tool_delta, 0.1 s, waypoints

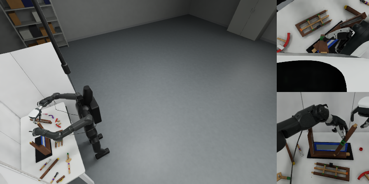R -1177 1377 856, 19 93 -32, -15 -29 -94, 43, tips -61 120 175, -55 187 167, -41 122 106, -58 127 97, -85 124 93. L -1159 1483 811, 23 80 56, -97 23 8, 19, tips -6 133 184, -6 172 179, 5 124 115, 24 130 113, 45 130 116. Camera 1692, 0 72 70, 100 0 0

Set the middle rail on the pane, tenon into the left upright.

R500499514499500499499t500501500i500499500 L500500500501500500481t500500500i500500500
